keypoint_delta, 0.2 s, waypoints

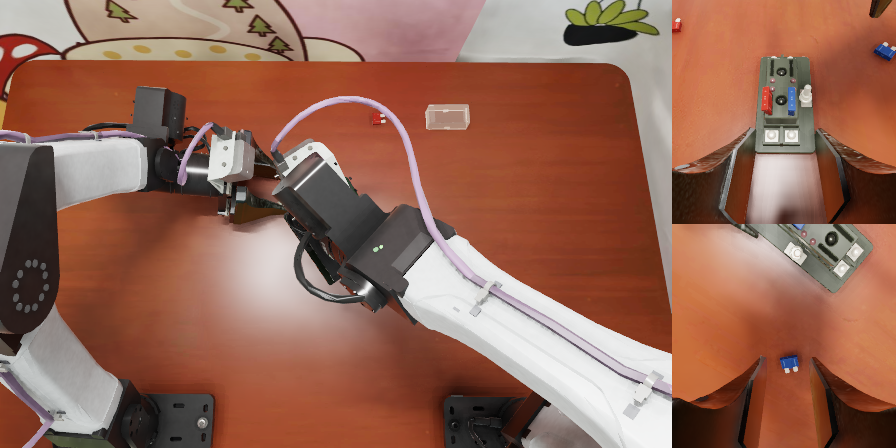R 4 615 123, -25 90 36, 82 -1 58, 35. L -77 657 211, 97 24 -3, -2 -2 -100, 48. Camera 675, 0 97 24, 100 0 0

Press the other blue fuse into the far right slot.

R503496503533518451517519456 L500500500500500510500500489
